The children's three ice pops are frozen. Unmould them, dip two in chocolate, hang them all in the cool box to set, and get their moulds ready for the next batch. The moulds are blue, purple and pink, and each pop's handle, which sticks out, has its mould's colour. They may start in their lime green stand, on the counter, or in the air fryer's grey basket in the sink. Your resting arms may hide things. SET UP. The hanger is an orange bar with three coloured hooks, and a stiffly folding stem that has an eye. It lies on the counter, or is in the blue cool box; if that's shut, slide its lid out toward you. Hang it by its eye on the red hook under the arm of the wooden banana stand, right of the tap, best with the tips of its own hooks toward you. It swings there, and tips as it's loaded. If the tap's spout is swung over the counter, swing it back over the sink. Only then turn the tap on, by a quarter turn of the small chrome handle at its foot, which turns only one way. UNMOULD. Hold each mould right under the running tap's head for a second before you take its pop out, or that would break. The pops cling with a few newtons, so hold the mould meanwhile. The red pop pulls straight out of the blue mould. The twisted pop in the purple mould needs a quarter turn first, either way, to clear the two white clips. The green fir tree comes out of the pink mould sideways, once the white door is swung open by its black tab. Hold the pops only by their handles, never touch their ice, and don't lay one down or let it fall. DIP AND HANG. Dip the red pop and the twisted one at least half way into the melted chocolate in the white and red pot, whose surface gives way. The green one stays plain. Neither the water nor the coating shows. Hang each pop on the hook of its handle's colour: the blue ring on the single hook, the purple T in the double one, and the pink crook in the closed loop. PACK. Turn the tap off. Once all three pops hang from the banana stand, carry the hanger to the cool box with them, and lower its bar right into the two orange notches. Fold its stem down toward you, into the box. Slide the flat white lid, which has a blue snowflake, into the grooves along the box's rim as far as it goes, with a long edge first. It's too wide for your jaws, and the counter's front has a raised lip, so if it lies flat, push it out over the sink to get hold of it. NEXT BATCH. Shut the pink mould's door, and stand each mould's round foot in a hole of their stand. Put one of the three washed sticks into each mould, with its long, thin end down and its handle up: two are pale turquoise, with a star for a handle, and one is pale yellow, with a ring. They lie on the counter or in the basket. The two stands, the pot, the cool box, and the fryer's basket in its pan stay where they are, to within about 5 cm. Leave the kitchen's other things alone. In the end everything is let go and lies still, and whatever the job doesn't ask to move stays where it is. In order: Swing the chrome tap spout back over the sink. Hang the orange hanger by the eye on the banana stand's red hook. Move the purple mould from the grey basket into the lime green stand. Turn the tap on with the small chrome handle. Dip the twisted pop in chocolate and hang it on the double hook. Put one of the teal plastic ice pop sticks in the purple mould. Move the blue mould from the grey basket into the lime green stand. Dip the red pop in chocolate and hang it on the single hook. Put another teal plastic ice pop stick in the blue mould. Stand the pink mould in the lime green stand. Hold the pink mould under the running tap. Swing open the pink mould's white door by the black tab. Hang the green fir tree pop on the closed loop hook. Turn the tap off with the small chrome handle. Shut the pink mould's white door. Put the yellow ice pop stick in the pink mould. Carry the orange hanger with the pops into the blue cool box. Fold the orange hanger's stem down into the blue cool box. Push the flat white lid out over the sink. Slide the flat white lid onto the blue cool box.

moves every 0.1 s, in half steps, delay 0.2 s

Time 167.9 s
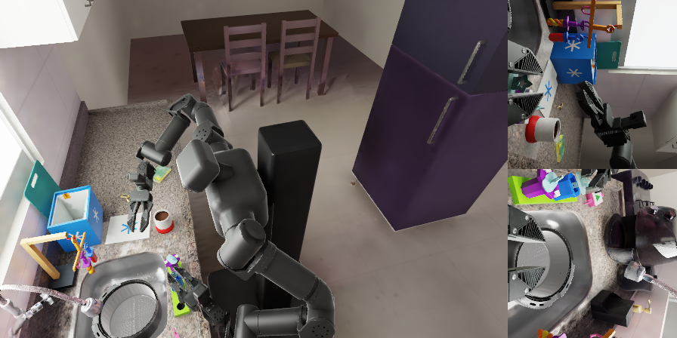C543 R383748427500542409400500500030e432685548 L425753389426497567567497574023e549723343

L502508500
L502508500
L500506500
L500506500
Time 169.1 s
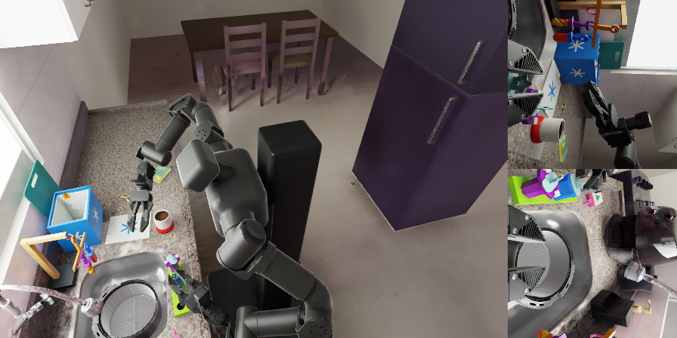C543 R383748427500542409400500500030e432685548 L425757389426497567567497574031e548725344

hold
hold
hold
hold
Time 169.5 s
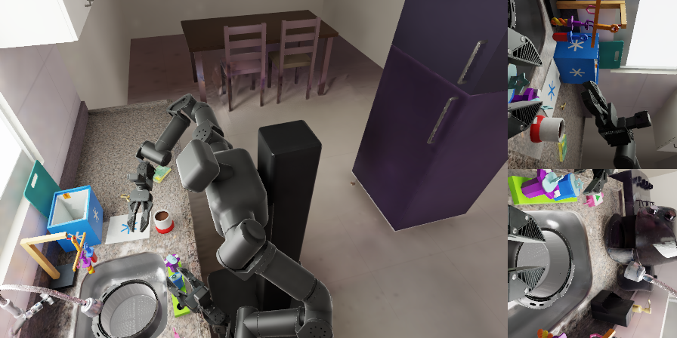C543 R383748427500542409400500500030e432685548 L425757389426496567567497574044e547724343

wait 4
L509496493
L516494484
L522492482498500498500
L522492482
L522490482
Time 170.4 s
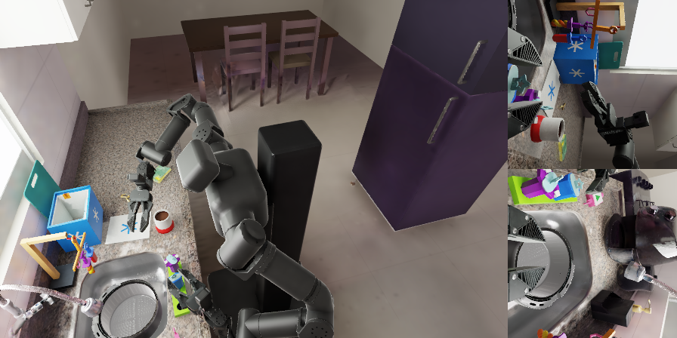C543 R383748427500542409400500500030e432685548 L427756387426497567567497574044e548722342

L522490482498502498500
L520492486
L514498483491502493517
L508504479485502488517
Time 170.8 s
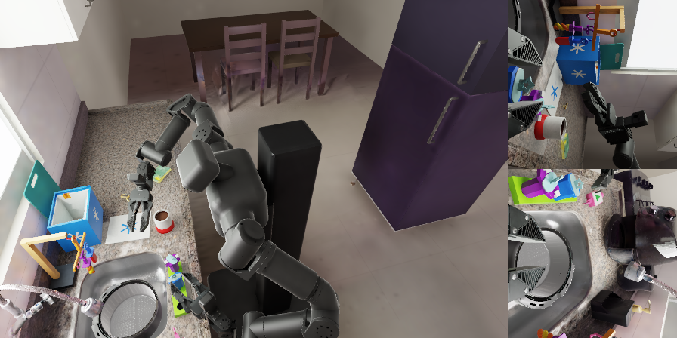C543 R383748427500542409400500500030e432685548 L431755383426499567567497574044e551717340

L506502481485504490513
L506506481483504488505
L502510478480504484500
L502508482481504486500
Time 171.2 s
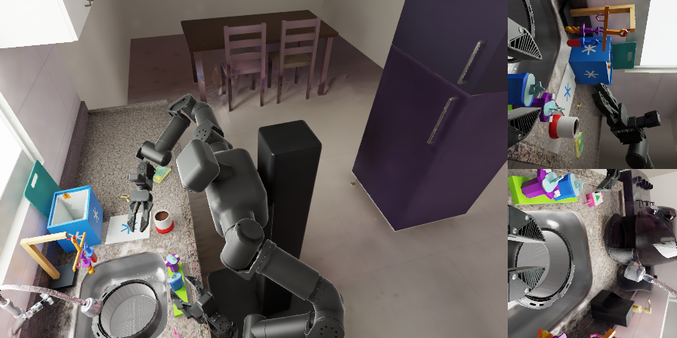C543 R383748427500542409400500500030e432685548 L432756379427510568568499573060e552710335

L502506480481504486500
L503510476478504484500
L502504480481504486500
L502506480481504486500e495464475
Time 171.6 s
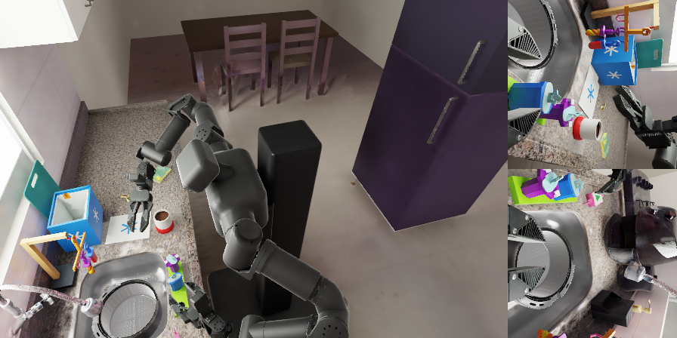C543 R383748427500542409400500500030e432685548 L432759374431528567570501572060e552703330

L502510478478504484500e491464473
L504506482479506486500
L502504482481504486500
L502508478480504482500
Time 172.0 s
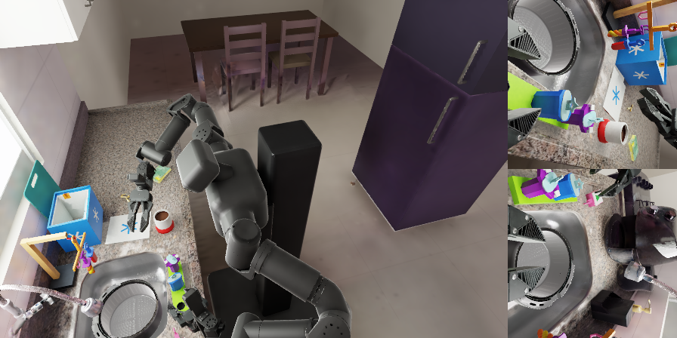C543 R383748427500542409400500500030e432685548 L432761369437546563572503570060e551696326

L502506482481504486500
L502504482481506486500
L504508478478506484500
L500504482481506488500
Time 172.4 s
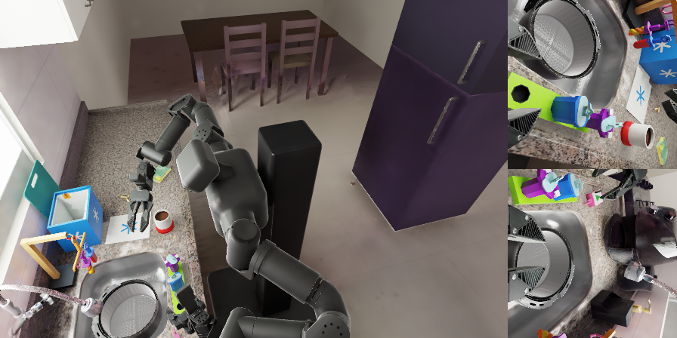C543 R383748427500542409400500500030e432685548 L433763364444561557573504568060e548693322

L502504482481504486500
L503508476478504484500
L500502484481506488500
L500502482481506486500e454486461
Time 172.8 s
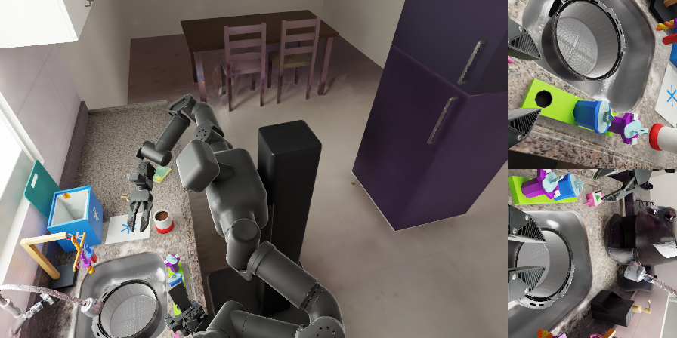C543 R383748427500542409400500500030e432685548 L434766359454575548576504565060e543691316

L502506478478506484500e442484456
L502504482481506488500
L502504482481504488500
L503506476478504484500
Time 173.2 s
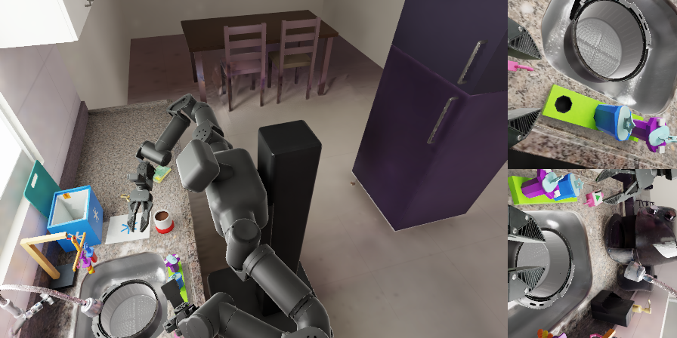C543 R383748427500542409400500500030e432685548 L435767354465586538578505562060e533689308

L500502482481506486500
L500502480481506488500
L503506476479504486500
L500504478481504486500
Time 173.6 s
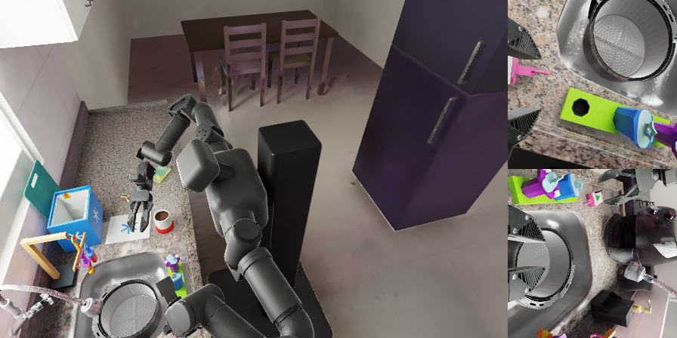C543 R383748427500542409400500500030e432685548 L436769350474593528580504560060e522688302

L498504480483504488500
L500504478483504488500
L500504480483504488500
L500504484485504490500
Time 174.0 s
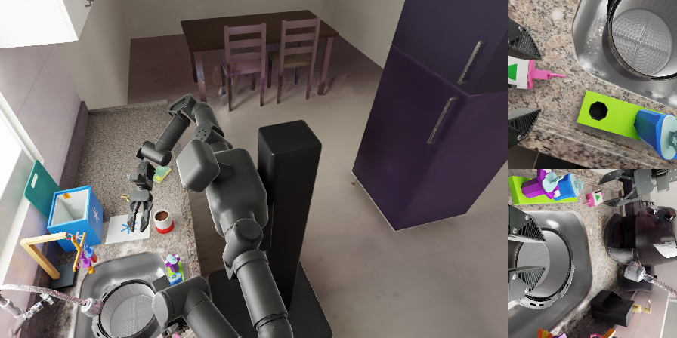C543 R383748427500542409400500500030e432685548 L437770346485598515582504558060e507684297

L500502484487502493500
L501502486489502491500
L501504488491502491500
L501504488491502493500
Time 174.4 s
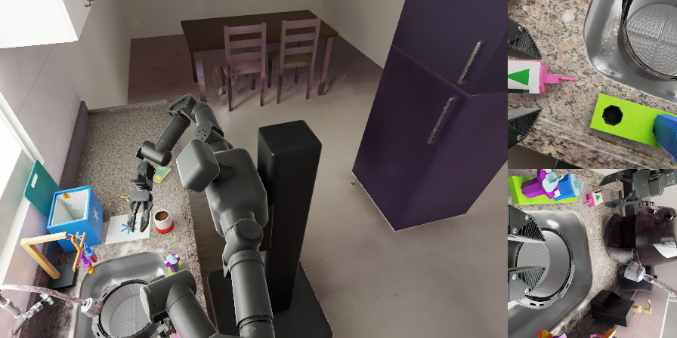C543 R383748427500542409400500500030e432685548 L437771342493600504583503555060e493679295

L503504488491502493500
L501504490493502493500
L501504494494500495500
L503504494494500495500e475478505
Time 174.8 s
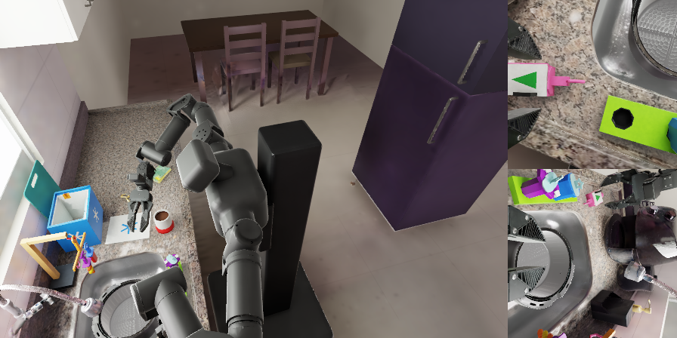C543 R383748427500542409400500500030e432685548 L438772340498600498584503554060e485677296

L503504494494502495500e475472505
L501502490494502495500
L503502492494500495500
L503502492494500495500
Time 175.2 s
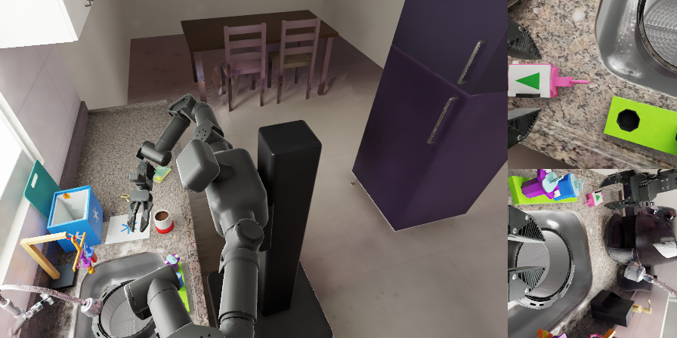C543 R383748427500542409400500500030e432685548 L438772338502600494585502553060e479674297

L503502492494500495500e475472509
L503502494494500495500e473466511
L501502488492502495500
L501502490494502495500
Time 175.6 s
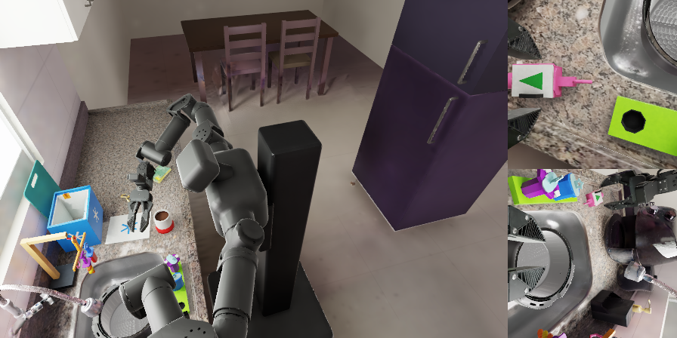C543 R383748427500542409400500500030e432685548 L438773337505599490585501553060e475671298

L503504492494500495500
L505504494494500495500e474466515
L504504496e483468512
L501498494
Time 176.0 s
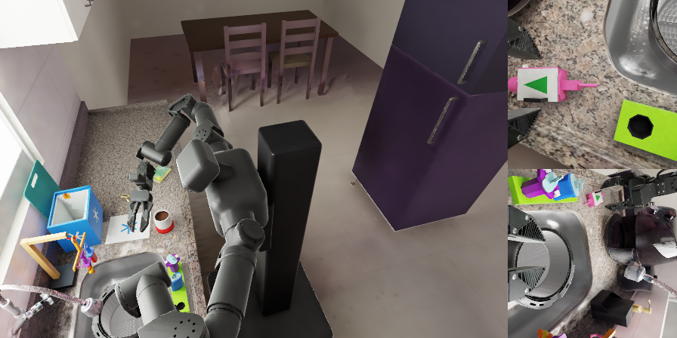C543 R383748427500542409400500500030e432685548 L438773336507599486585501552060e470667300

hold
hold
hold
L500512498
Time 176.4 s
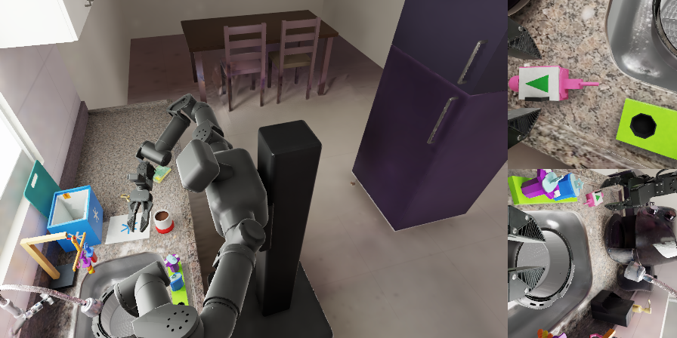C543 R383748427500542409400500500030e432685548 L439773335508598485585501552060e468664301

L500522498
L506526499
L506522499e489488507
L504520498e487482509
L501516492
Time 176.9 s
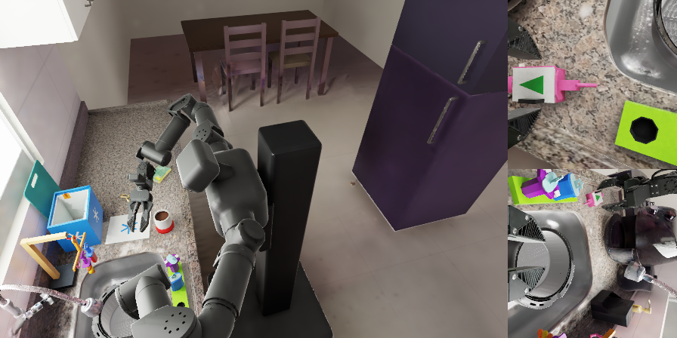C543 R383748427500542409400500500030e432685548 L439777335508599485585501552060e467665301

L501516494
L502514498
L504512500
L502512498e491490505
